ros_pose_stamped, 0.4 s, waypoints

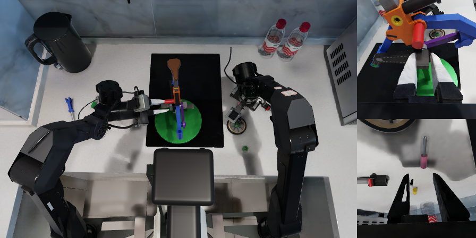R 444 -278 57, 26 -13 -96, 62 78 6, 29. L 370 25 207, 19 -93 -30, -97 -13 -21, 15. Camera 74 -20 929, 32 0 -95, -4 -100 -1
right_pose: {position: {x: 0.4437, y: -0.2776, z: 0.0574}, orientation: {x: 0.331, y: 0.932, z: -0.017, w: 0.144}}
right_gripper: {position: 0.0288}
left_pose: {position: {x: 0.3699, y: 0.0251, z: 0.2071}, orientation: {x: 0.565, y: -0.575, z: 0.497, w: 0.321}}
left_gripper: {position: 0.0154}

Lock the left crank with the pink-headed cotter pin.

right_pose: {position: {x: 0.4527, y: -0.2798, z: 0.0084}, orientation: {x: 0.330, y: 0.933, z: -0.019, w: 0.141}}
right_gripper: {position: 0.0280}
left_pose: {position: {x: 0.3698, y: 0.0252, z: 0.2070}, orientation: {x: 0.566, y: -0.575, z: 0.496, w: 0.321}}
left_gripper: {position: 0.0000}
